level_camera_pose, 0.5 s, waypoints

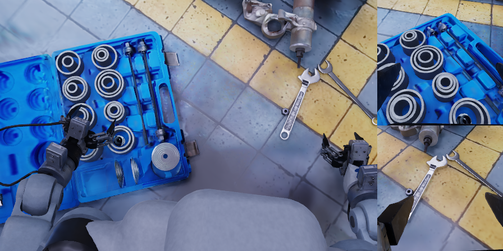R 414 1247 174, -1 66 75, 100 -2 3, 84. L -242 1215 231, 31 57 76, 93 -1 -37, 101. Camera 1442, 0 99 16, 100 0 0
R604812294499566575600498503084 L439804308531557576593499463101

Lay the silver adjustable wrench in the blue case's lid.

R583846317520587545592500460050
